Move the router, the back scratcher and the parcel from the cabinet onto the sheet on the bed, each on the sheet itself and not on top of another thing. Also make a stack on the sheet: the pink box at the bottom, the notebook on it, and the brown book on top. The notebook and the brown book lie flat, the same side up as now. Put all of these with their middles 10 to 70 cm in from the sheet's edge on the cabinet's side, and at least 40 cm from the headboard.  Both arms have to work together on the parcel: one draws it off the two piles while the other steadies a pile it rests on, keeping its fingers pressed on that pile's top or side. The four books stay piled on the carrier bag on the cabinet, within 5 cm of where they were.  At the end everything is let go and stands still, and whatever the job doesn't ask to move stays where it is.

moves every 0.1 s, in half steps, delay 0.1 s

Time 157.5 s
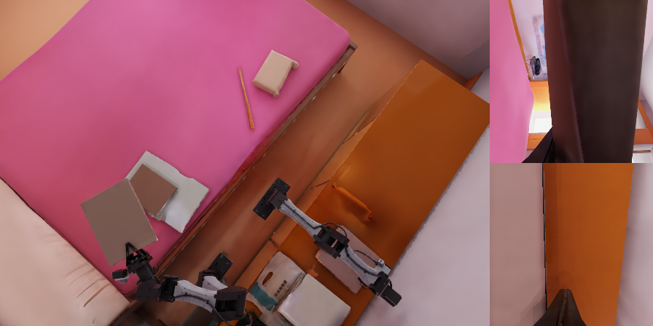C579 R648843174529595487571469437000 L390766225446496584501400496021

R469538547537538511500
R471540547540546508500
R474540547542552507500
R475540549544554506500
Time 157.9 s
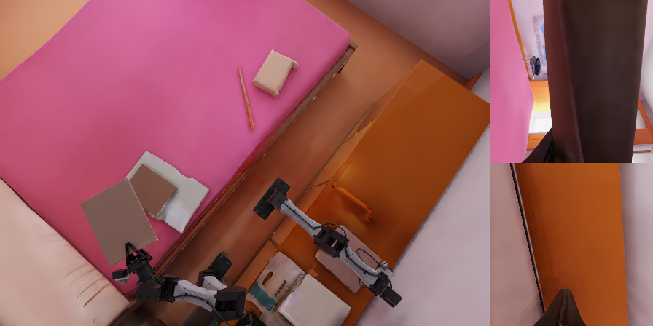C579 R648843173530595487559471424000 L390766225446496584501400496021

R477540548544556506500
R476540546545556504500
R479542546545556504500
R481542549545556504500
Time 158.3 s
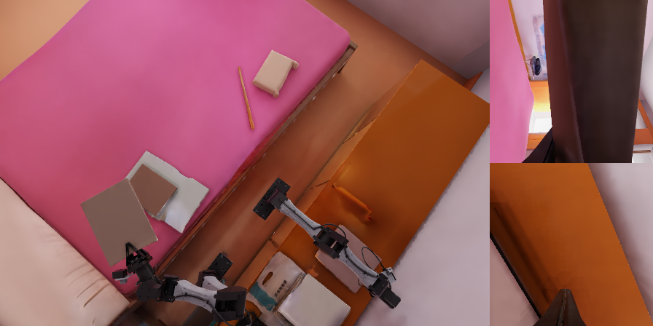C579 R648843172532594488535476409000 L390766225446496584501400496021

R484542550545556504500
R486542553547554503500
R489542553547554503500
R492542553545554502500
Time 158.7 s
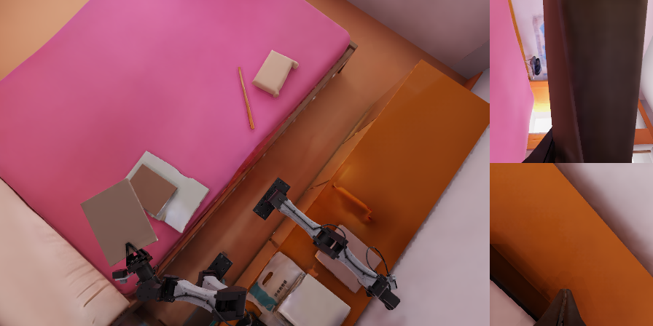C579 R648842171533594488507484402000 L390766225446496584501400496021

R494542552545552502500
R494542552545552502500
R495542551544552500500
R497540549543552501500
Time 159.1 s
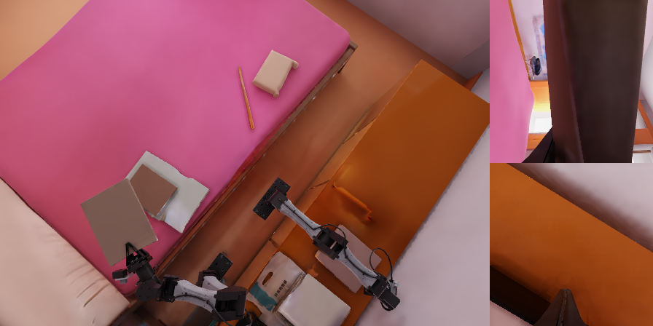C579 R649843171535593489481496402000 L390766225446496584501400496021

R497540547541554500500
R495538548540554501500
R497536547538552499500
R493530548538550502500
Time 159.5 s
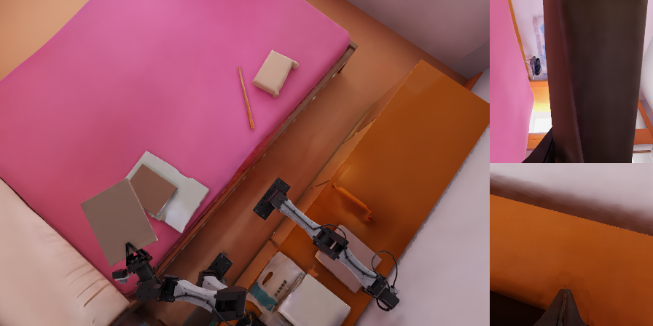C579 R651844171538592489455508411000 L390766225446496584501400496021

R491528549532534505500
R489524550528518508500
R488522551523506509500
R488522551522502511500
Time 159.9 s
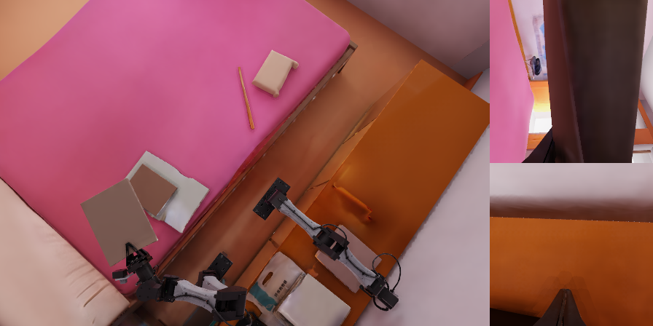C579 R651845171539591488440515421000 L390766225446496584501400496021

R488522551519500510500
R488522551519498510500
R487522550519496510500
R487520550517496512500
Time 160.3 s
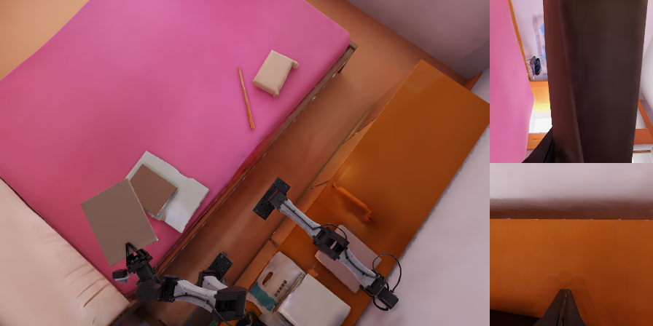C579 R651845171539591488439516423000 L390766225446496584501400496021

R487520547517496512500
R487520547517496512500
R487520547516496510500
R486520543516496510500
R484520537513496510500
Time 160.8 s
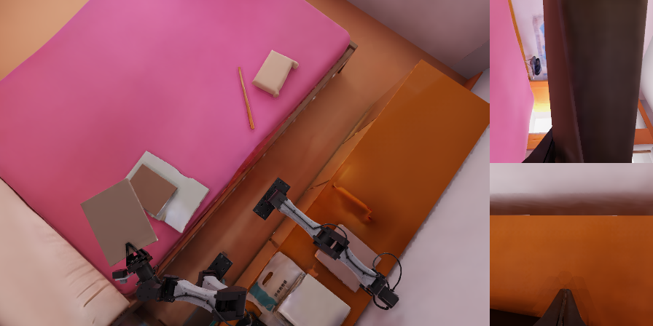C579 R651845173539592491439518423000 L390766225446496584501400496021

R484520528510496510500
R484520521509498508500
R484518518509498508500
R486518517508498509500
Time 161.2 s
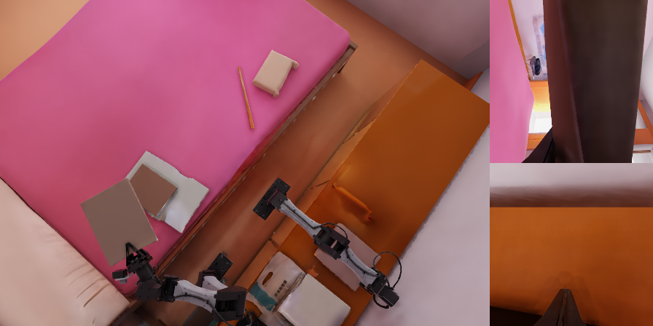C579 R651845175539592492440519423000 L390766225446496584501400496021

R486518517508498509500
R486518514506498508500
R487520506505500506500
R486518501502500506500
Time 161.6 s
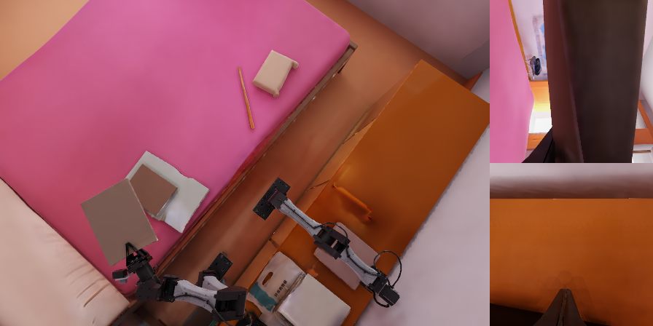C579 R651845177538593494440520422000 L390766225446496584501400496021

R487518500502500506500
R487518500502500506500
R487518500502500506500
R487518500502500506500
R487518500
R487518500
R487518500
R487518500
R487518500
R487518500502500506540
R487518500502500506540
R482520494499502508540
R469524479499506508525
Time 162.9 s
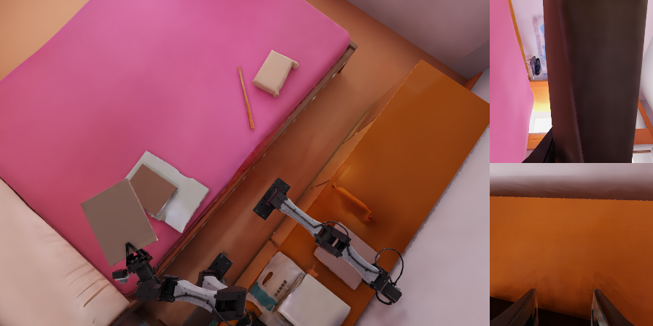C579 R654845181540592498444522421042 L390766225446496584501400496021

R469524479499508508518
R464524472499510511506
R462524469499510511500
R462524469499510511500
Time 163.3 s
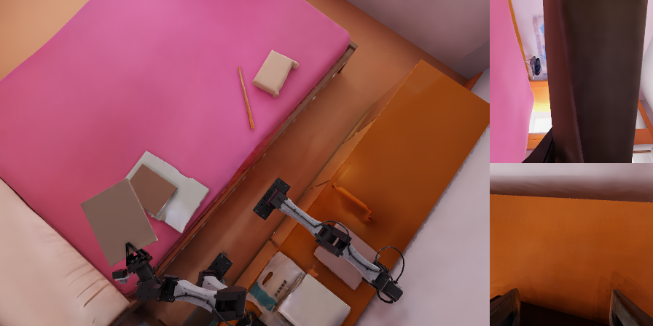C579 R655844182540591499445524420062 L390766225446496584501400496021

R463524468498510510500
R463524468498512510500
R463524468498512510500
R467524463498514510500
R470524460496514508500
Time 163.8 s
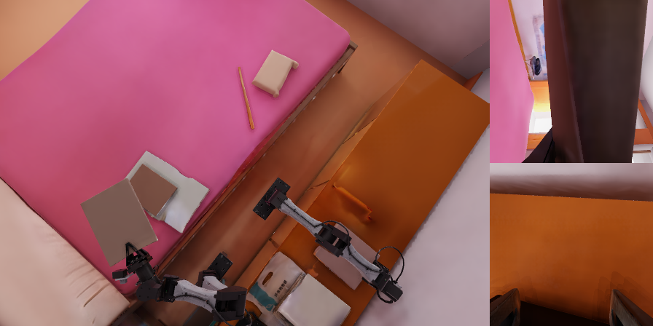C579 R655844182540591499445523420062 L390766225446496584501400496021

R480524447493520504500
R489524436490526498500
R489524434490528498500
R489524434489526499500
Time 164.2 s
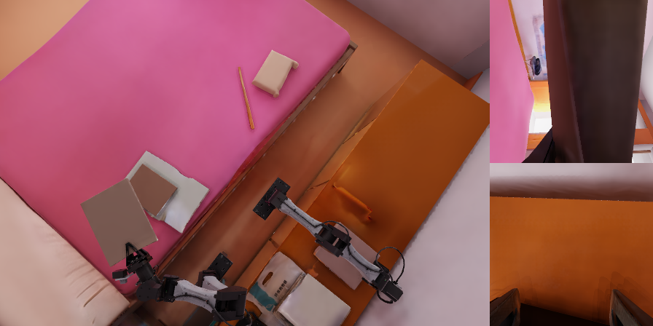C579 R656845181541591498442524422062 L390766225446496584501400496021

R481522446491520502500
R472520456495516507500
R460520468499514511500
R452520477503512516500
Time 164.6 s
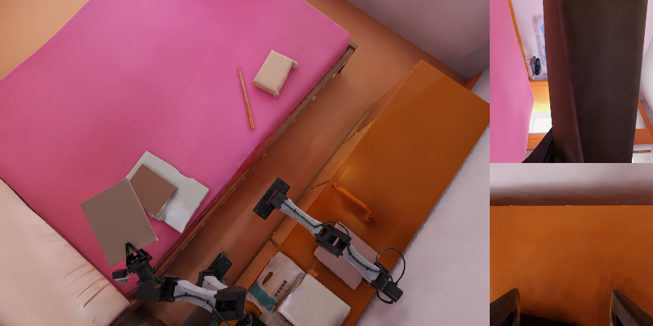C579 R656845181540591496440523423062 L390766225446496584501400496021

R440520487507510521500
R428520497510508525500
R421520505513506528500
R410522517517506533500
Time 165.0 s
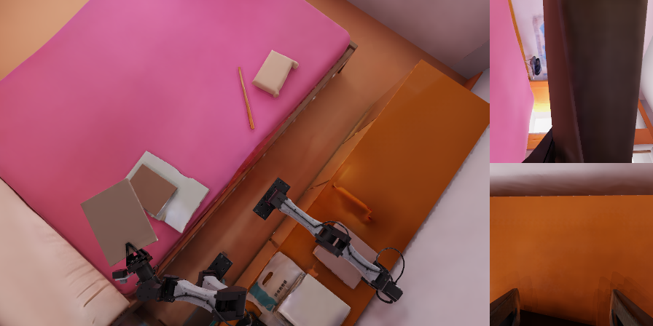C579 R654845182537593498440522423063 L390766225446496584501400496021

R399520529523506538500
R393520537526506541500
R391518541530504543500
R393512544529502541500
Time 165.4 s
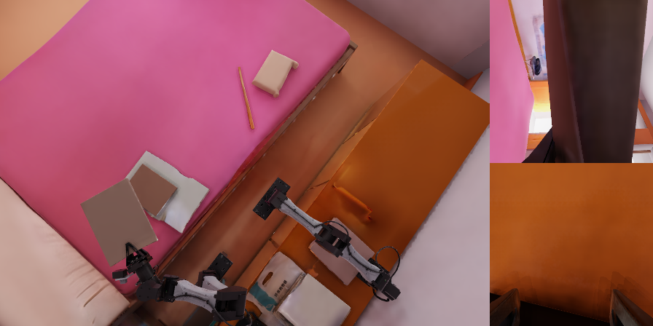C579 R646847187526597505439521423063 L390766225446496584501400496021

R500500500500500500500
R500500500500500500500
R522494482491500489500
R524490475490500488500
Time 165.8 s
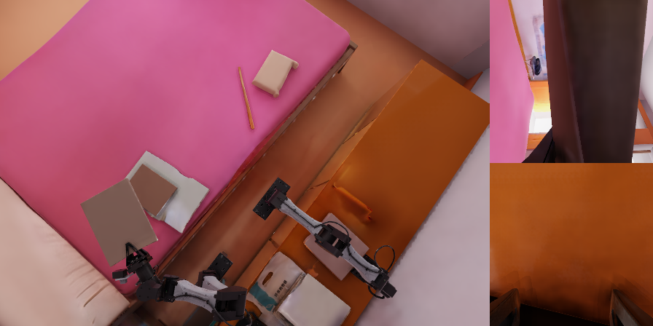C579 R641849191517598513437521425063 L390766225446496584501400496021

R524490475490500488500
R524488475488500489500
R524488475488500489500
R520486471488504489500
R517484468488506489500
R510482458485512489500
R502478449484518487500
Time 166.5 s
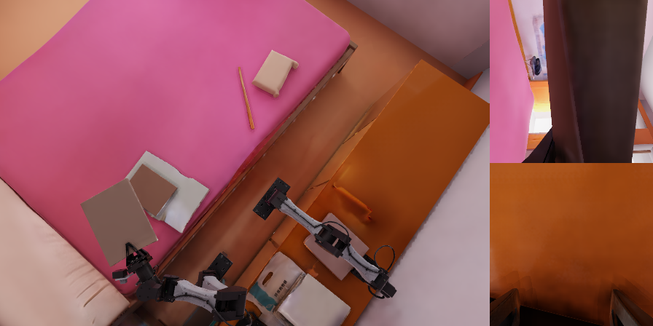C579 R641850191517598513437521425063 L390766225446496584501400496021

R495476450483520488500
R490476454485518491500
R483476467491514495500
R478474477495512497500
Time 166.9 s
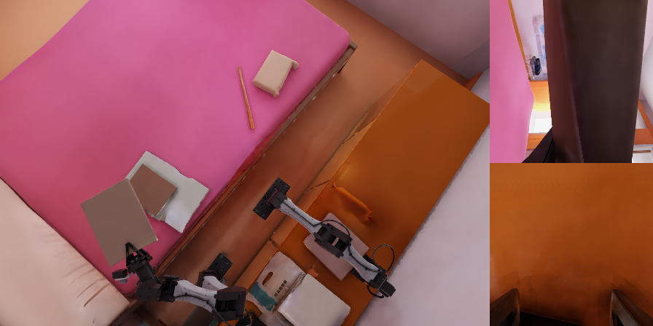C579 R641850190520597509435520426063 L390766225446496584501400496021

R471474487497508500500
R468474495500506500500
R467474501502502499500
R467474507502500499500
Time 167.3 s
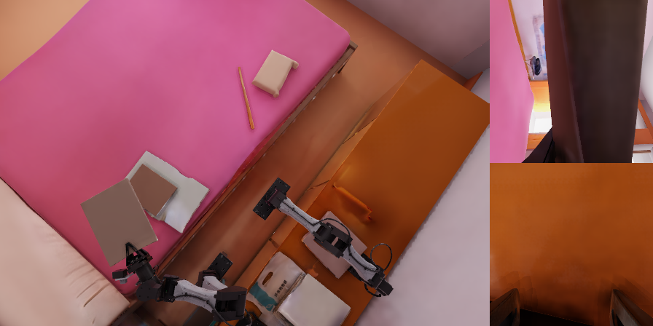C579 R637850192518598511435520427063 L390766225446496584501400496021

R468472511503498497500
R469472515503496497500
R467472520504494499500
R465470521504492499500
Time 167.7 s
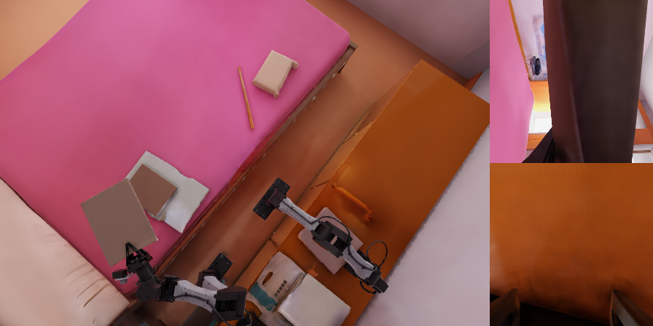C579 R631850198515597517435523428063 L390766225446496584501400496021

R461470522504492499500
R456470526503492500500
R452472524
R454472523497496497500
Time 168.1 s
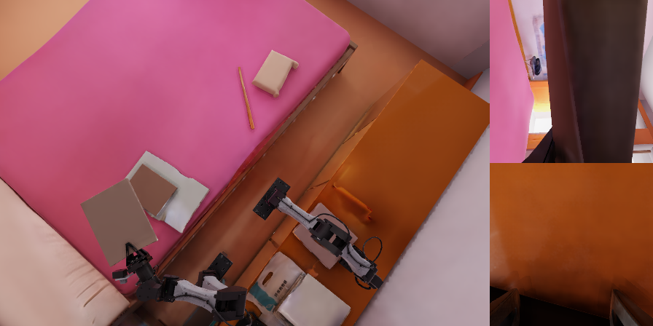C579 R624849206511597524436525427063 L390766225446496584501400496021

R459472516493498495500
R467472507488500492500
R474472500487500490500
R479472497485500489500
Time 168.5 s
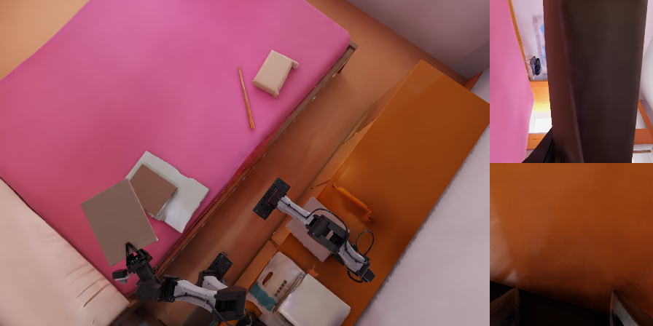C579 R616849213508596527436526427063 L390766225446496584501400496021

R492472484484500487500
R501470476484500487500
R521466459484500487500
R535464445484500487500
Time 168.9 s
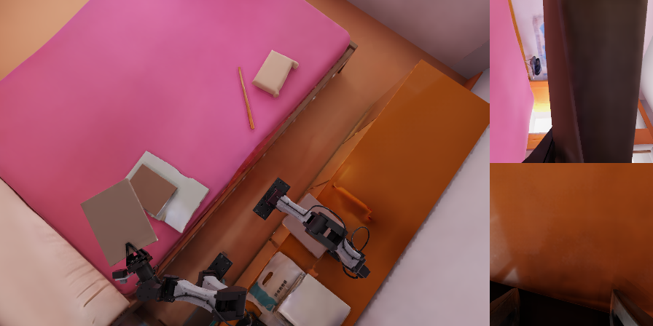C579 R612849216507596528436526427063 L390766225446496584501400496021

R546444436484500487500
R557428427483500486500
R551398432482500484500
R539376444482500484500
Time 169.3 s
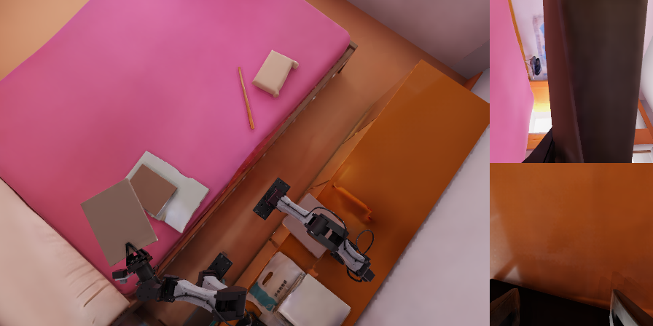C579 R617843212507596528436526427063 L390766225446496584501400496021

R526386456483500486500
R518400462484500487500
R516422463483500486500
R519436461480500482500
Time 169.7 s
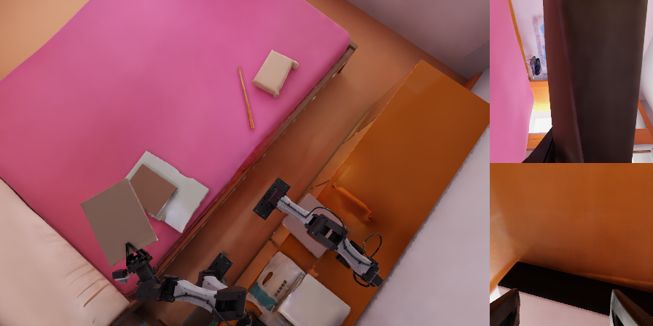C579 R617834212505595530436526428063 L390766225446496584501400496021

R524446457479500481500
R526450453476500481500
R527450451475500479500
R530450449474500478500
